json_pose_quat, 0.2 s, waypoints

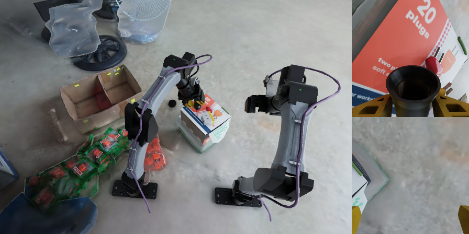R 280 -277 304, 47 0 -88, -2 -100 -1, 93. L 336 -25 238, -6 -51 -86, -4 -86 51, 35. Camera -180 36 894, 56 4 -83, 7 -100 0
{"right": {"position": [0.280, -0.277, 0.304], "rotation": [0.001, -0.971, 0.012, -0.240], "gripper": 0.093}, "left": {"position": [0.336, -0.025, 0.238], "rotation": [0.266, 0.964, -0.025, -0.022], "gripper": 0.035}}

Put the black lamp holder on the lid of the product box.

{"right": {"position": [0.280, -0.277, 0.305]}, "left": {"position": [0.340, -0.027, 0.219], "rotation": [0.254, 0.966, -0.019, -0.043], "gripper": 0.030}}
